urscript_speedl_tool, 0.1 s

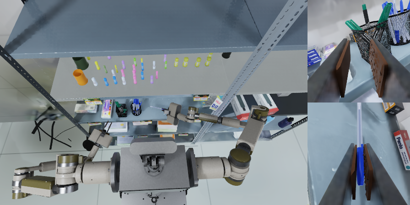R 82 1274 612, -53 64 57, 19 -56 81, 7. L -332 1268 495, 37 1 93, 89 30 -35, 21. Camera 1361, 0 88 47, 100 0 0

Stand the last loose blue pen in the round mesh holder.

speedl(in_tool([0.156, 0.098, -0.057, 0.03, -0.20, -1.74]), a=5) # right
rq_move(255) # right
speedl(in_tool([0.000, 0.000, 0.000, 0.00, 0.00, 0.00]), a=5) # left
rq_move(191) # left
